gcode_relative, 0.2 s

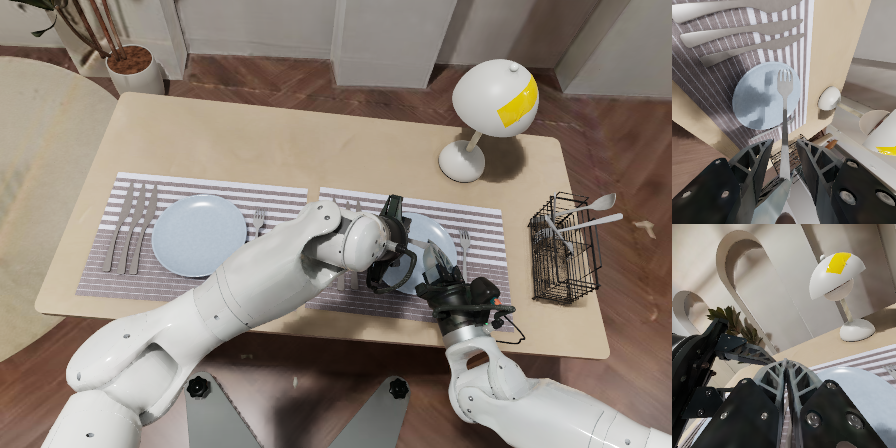R 474 -215 185, 97 24 -6, 17 -83 -53, 4. L 490 -177 168, 38 -57 -73, 81 -18 56, 28. Camera 148 9 849, 48 -7 -88, 1 -100 9

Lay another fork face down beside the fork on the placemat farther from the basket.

T1 G91 G1 X0.0 Y0.0 Z0.0 A0.0 B0.0 C0.0 S0.0
T2 G91 G1 X2.1 Y-3.6 Z-4.6 A-0.1 B0.4 C0.6 S27.7
